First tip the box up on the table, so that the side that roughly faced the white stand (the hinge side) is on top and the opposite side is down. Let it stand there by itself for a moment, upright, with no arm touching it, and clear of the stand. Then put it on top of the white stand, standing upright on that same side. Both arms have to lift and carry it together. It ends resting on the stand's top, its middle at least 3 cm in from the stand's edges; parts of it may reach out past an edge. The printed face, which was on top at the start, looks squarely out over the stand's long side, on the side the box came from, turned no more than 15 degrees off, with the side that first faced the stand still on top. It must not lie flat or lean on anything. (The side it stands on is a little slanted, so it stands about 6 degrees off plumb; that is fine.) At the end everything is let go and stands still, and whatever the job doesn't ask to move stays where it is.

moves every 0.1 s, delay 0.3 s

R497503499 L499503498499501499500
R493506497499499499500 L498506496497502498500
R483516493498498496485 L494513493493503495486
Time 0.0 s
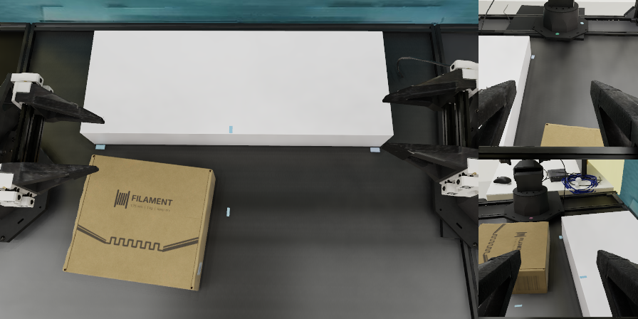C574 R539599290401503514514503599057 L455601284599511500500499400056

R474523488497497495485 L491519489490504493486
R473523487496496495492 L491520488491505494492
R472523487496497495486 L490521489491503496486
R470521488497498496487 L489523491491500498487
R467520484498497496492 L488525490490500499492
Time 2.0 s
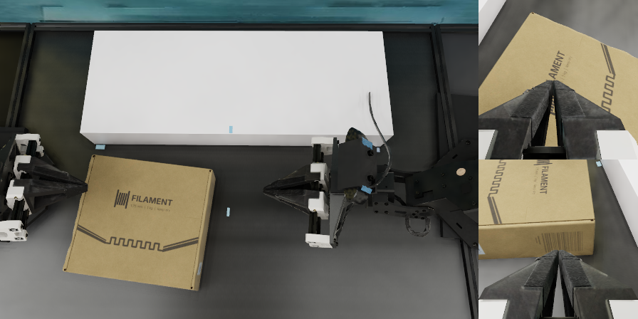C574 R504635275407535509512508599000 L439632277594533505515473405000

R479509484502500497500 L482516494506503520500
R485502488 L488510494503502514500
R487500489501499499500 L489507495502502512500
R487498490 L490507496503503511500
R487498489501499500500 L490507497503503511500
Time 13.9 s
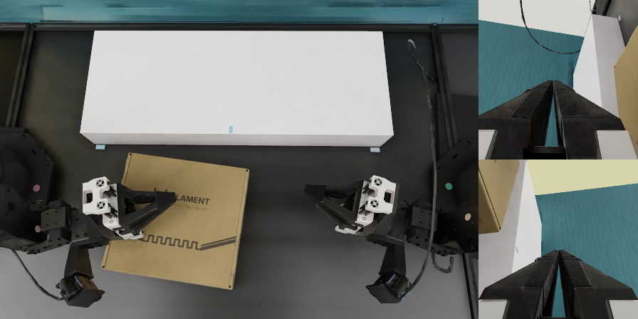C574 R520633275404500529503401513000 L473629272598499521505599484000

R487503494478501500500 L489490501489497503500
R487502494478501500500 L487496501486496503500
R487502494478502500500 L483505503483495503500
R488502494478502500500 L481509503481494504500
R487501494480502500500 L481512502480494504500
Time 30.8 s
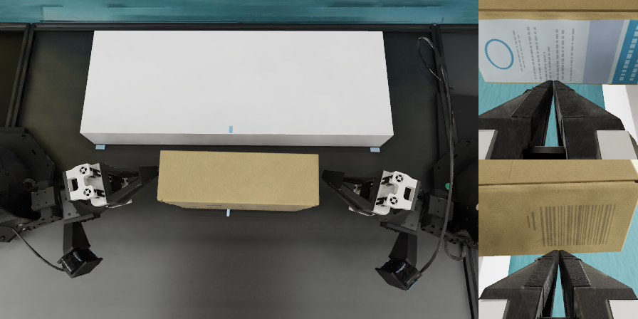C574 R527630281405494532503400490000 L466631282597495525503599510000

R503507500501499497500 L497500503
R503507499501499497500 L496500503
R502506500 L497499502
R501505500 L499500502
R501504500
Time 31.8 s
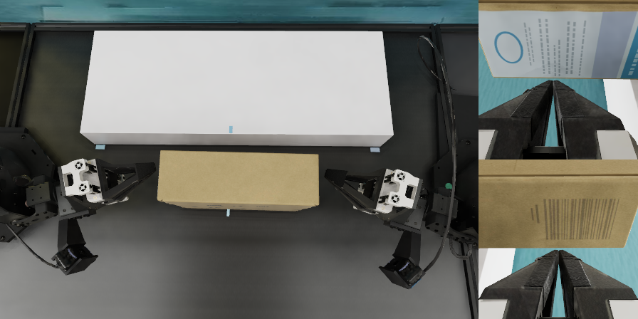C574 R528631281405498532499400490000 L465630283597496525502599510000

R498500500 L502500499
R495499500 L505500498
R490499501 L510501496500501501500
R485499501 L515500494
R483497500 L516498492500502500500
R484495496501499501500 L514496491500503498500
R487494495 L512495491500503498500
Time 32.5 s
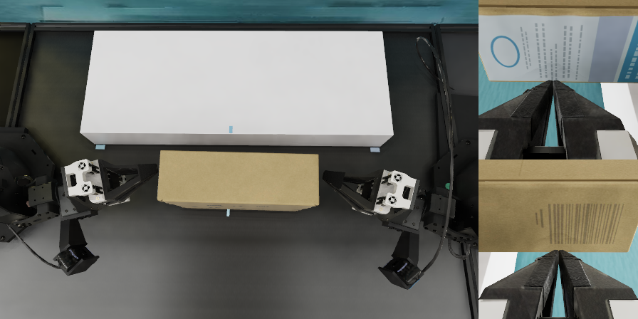C574 R528632281405498531499400490000 L465631283597497525501600509000

R489493494500498502500 L511494490500503497500
R491494496 L509495491500503498500
R491494496 L509494491500503497500
R491491496500499503500 L509492491500503497500
R491488496500499503500 L509490490500503497500
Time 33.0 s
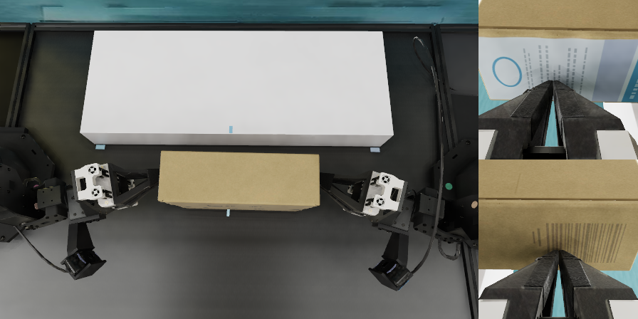C574 R524632280405499530498401489000 L469630281597497522501600508000

R491479496500499503500 L509481491501503497500
R491470497500499503500 L509471491501503497500
R491456498500499503500 L508458493501502498500
R491447500500500503500 L508450495501502498500
R491443506500500503500 L508447502500501499500
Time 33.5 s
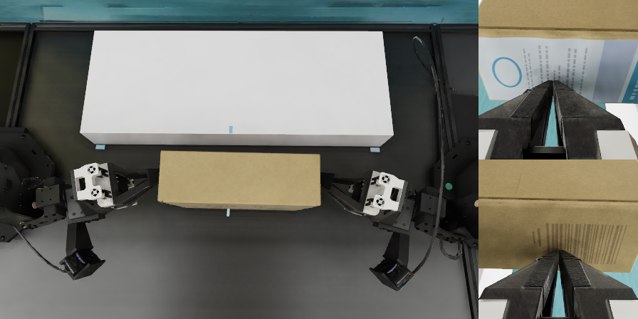C574 R524631280404500530497401488000 L470628281598497522501600509000

R491443513499499502500 L508448509500501499500
R490454524499498502500 L510458522500501499500
R489462532499497502500 L512468530500502500500
R489471524500497502500 L512477523
R489475524501496503500 L513482522502503499500
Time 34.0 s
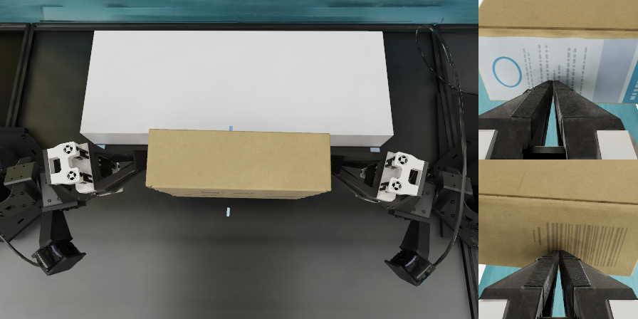C574 R523615283404503529493401487000 L469612284598499521499599511000

R488477523501494504500 L514485522502505498500
R488479532502495504500 L514489530503505498500
R488479534503495505500 L514490533503504498500
R488479521505495505500 L514492519504504499500
R488481521506495505500 L514494519504504499500
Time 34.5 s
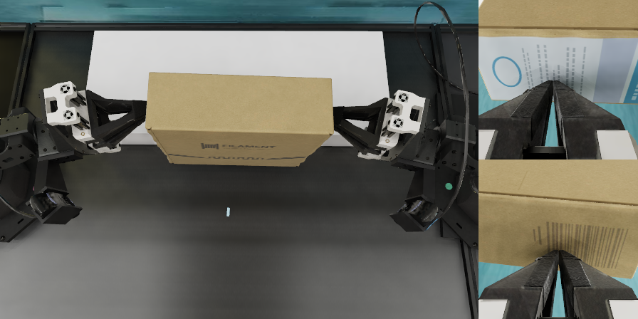C574 R523612297404505528492401493000 L470607297598500522498600508000

R488482525504495506500 L514495522503505498500
R488481523504496506500 L514494520503504498500
R488484521505496506500 L514498519503504498500
R487487519504496506500 L514501517503505498500
R487485514504496506500 L514499511502505497500
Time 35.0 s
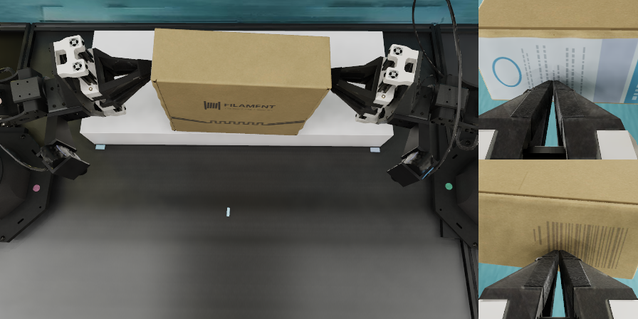C574 R524612313404505526493400494000 L470607314597500523499600508000

R489489509504497506500 L512503505502504497500
R490492504504497506500 L511505500502504497500
R490492502504498506500 L511503497503504498500
R491494500503498504500 L511505494503504499500
R492496500503498503500 L510508493502504500500
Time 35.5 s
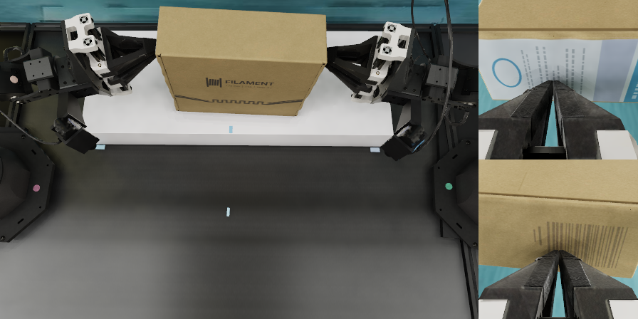C574 R524615321404504527494400494000 L470610323597499524499600508000

R494499500502499502500 L510509492501504500500
R494500501 L510511489501505501500
R496501502 L509511491500504502500
R498503504501501500500 L508512492500503503500
R499504506501502500500 L507512494500503504500
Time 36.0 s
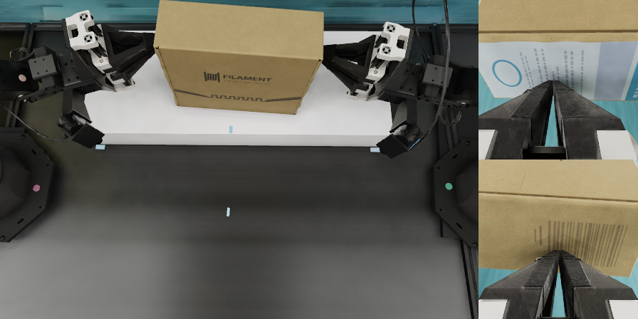C574 R524615323403499526499400491000 L469611326596494526503599510000

R500504507 L507513493500503504500
R500503506 L508513492500503504500
R499501504 L508509491500504503500
R499500503 L508506491500504502500
R499500503 L508506491500504502500
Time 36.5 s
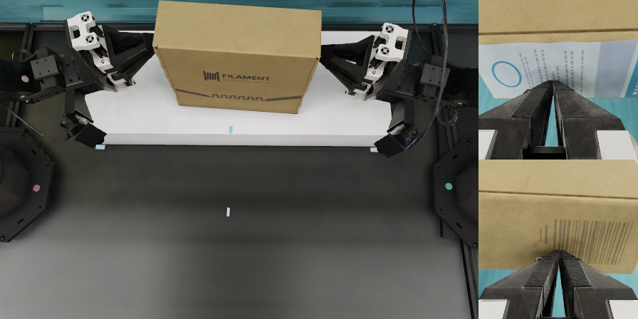C574 R524616323404498526500400491000 L469613327596495527503599510000

R499500503 L508506491500504502500
R499500503 L508506491500504502500
R499498503 L508506491500504502500
R499499502 L508506491500504502500
R499498503 L508506492500503502500
R499498502 L507506492500503502500
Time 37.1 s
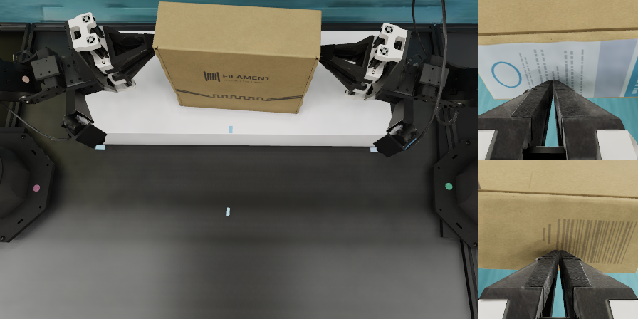C574 R524617324404498527499400490000 L469614327596495527503599510000

R499499501 L508506491500504502500
R499498501 L508506491500504502500
R499498501 L508506491500504502500
R499498501 L507505492500503502500
L506505493500503502500
R500500500 L502503497500501501500
R501500499 L499502500499500501500
R512497498500500500531 L488500500499500501531
R523495497500500499531 L478494501500500500531
R532483497500500500540 L471481505501500499540
R533473496500500500530 L471471505501500500530
R525470496501500500518 L480469504501499500519
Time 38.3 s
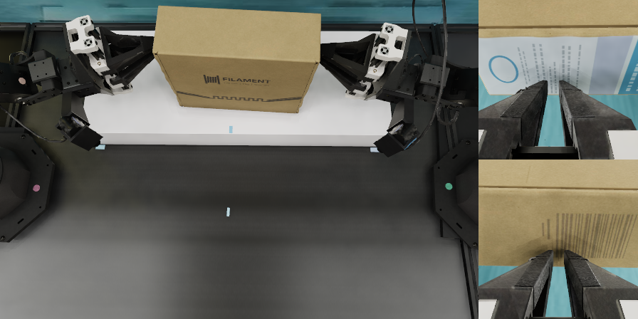C574 R525617324404499527499400491017 L467614326596497526501600508017

R517474495501500499506 L488472502501499501506
R508486496 L497483500
R504493499 L500489503
R501496500 L502494505
R501497501 L503494505
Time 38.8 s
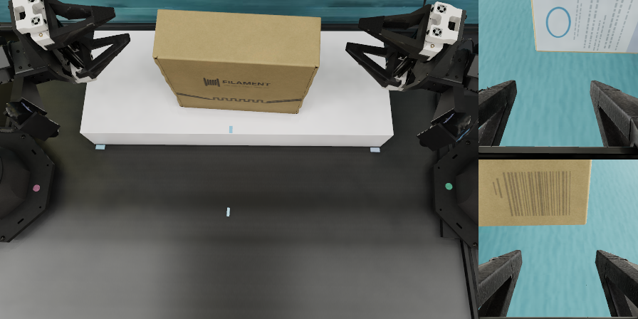C574 R535607323404499527499400492055 L457605327596497527501600507056

R500496501 L503495506
R500496500 L503495506
R501498500 L502497504
L501498503
hold
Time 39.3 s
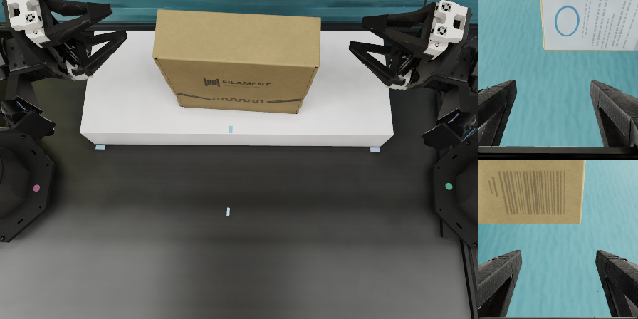C574 R536605323404499527498400491055 L457603327596497527501600509056

hold
hold
hold
hold
hold
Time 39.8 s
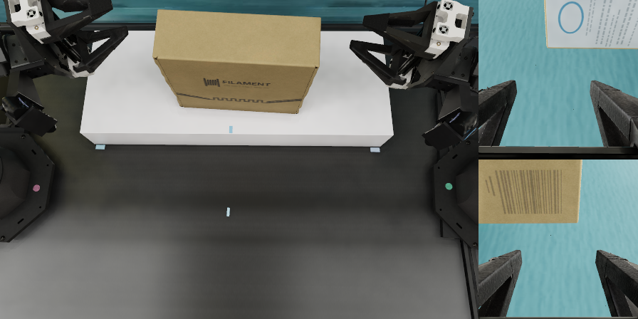C574 R536605323404499527498400491055 L457602327596496527501600509056

hold
hold
hold
hold
hold
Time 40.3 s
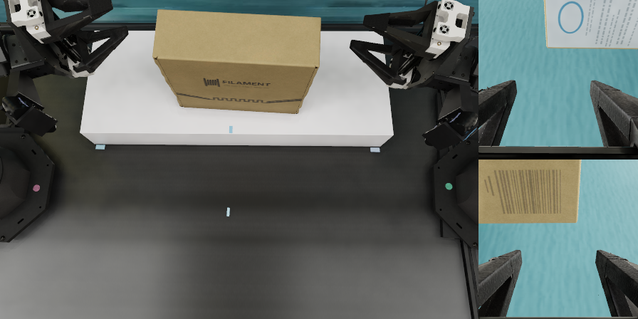C574 R536605323404499527499400491055 L457602327596497527501600509056

hold
hold
hold
hold
hold
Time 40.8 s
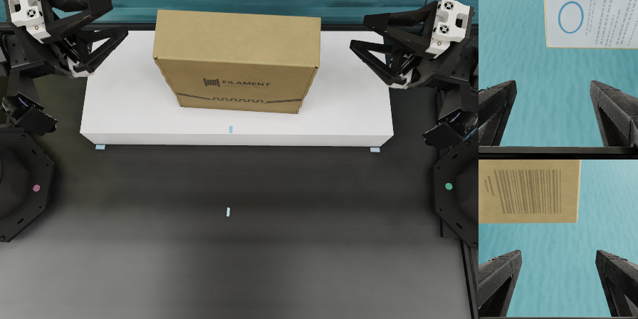C574 R536605323404499527499400491055 L457602327596496527501600509056

done
